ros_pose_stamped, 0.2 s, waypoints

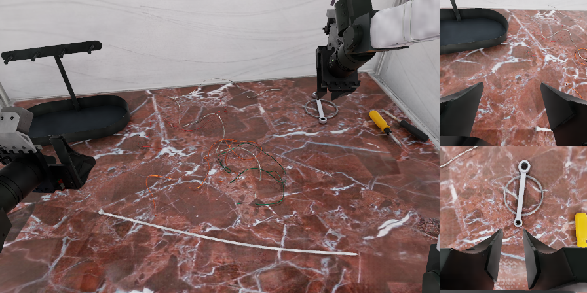R 509 -308 94, 68 -3 -73, -9 -100 -4, 31. L 352 266 94, 93 -32 -15, -30 -94 16, 89. Camera -136 -1 522, 75 -5 -66, -10 -99 -4
right_pose: {position: {x: 0.5086, y: -0.3075, z: 0.0941}, orientation: {x: -0.929, y: 0.047, z: -0.368, w: 0.001}}
right_gripper: {position: 0.0311}
left_pose: {position: {x: 0.3515, y: 0.2658, z: 0.0943}, orientation: {x: 0.756, y: -0.067, z: 0.631, w: 0.158}}
left_gripper: {position: 0.0888}

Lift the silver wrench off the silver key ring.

right_pose: {position: {x: 0.5170, y: -0.3171, z: 0.0844}, orientation: {x: -0.954, y: 0.074, z: -0.289, w: -0.016}}
right_gripper: {position: 0.0303}
